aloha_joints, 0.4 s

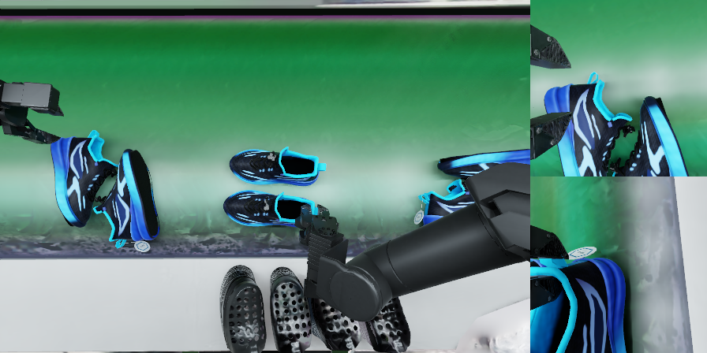R joints 71 -156 -28 -140 28 43 53, 315 -129 98, 34 -10 -93, 10 99 -7, 19. L joints 68 126 42 -66 24 -1 -64, 512 479 193, 0 0 -100, -100 5 0, 53. Camera 306 -7 850, 13 0 -99, 0 -100 0
[1.191, 2.206, 0.729, -1.145, 0.410, -0.023, -1.118, 0.49, 1.241, -2.715, -0.490, -2.448, 0.485, 0.744, 0.921, 0.17]

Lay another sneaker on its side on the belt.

[1.191, 2.206, 0.729, -1.145, 0.410, -0.023, -1.118, 0.50, 0.950, -2.404, -0.530, -2.552, 0.279, 0.440, 0.901, 0.00]
